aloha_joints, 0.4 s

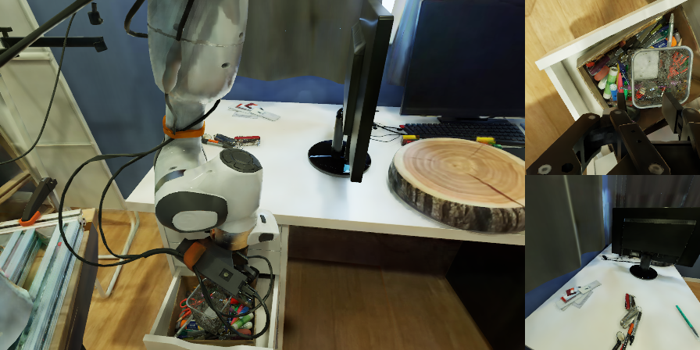R joints 7 50 9 -140 13 184 -43, 350 120 -97, -12 8 -99, -68 72 15, 40. Camera 314 -313 492, 23 79 -56, 96 -28 -1
[0.120, 0.874, 0.160, -2.437, 0.235, 3.209, -0.756, 0.45]

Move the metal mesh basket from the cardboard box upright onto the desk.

[0.111, 1.000, 0.167, -2.352, 0.203, 3.263, -0.785, 0.45]
